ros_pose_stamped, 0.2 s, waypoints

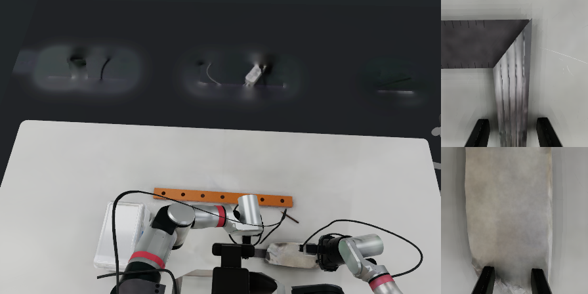R 203 -344 34, 2 26 -96, 100 -7 0, 36. L 289 -69 12, 0 0 -100, 4 100 0, 48. Camera 27 6 1352, 42 3 -91, 4 -100 -1
right_pose: {position: {x: 0.2025, y: -0.3437, z: 0.0338}, orientation: {x: -0.725, y: -0.676, z: -0.096, w: 0.091}}
right_gripper: {position: 0.0363}
left_pose: {position: {x: 0.2892, y: -0.0688, z: 0.0122}, orientation: {x: 0.021, y: 1.000, z: 0.001, w: 0.001}}
left_gripper: {position: 0.0483}

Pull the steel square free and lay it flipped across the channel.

right_pose: {position: {x: 0.2015, y: -0.3437, z: 0.0318}, orientation: {x: -0.725, y: -0.676, z: -0.096, w: 0.092}}
right_gripper: {position: 0.0349}
left_gripper: {position: 0.0478}
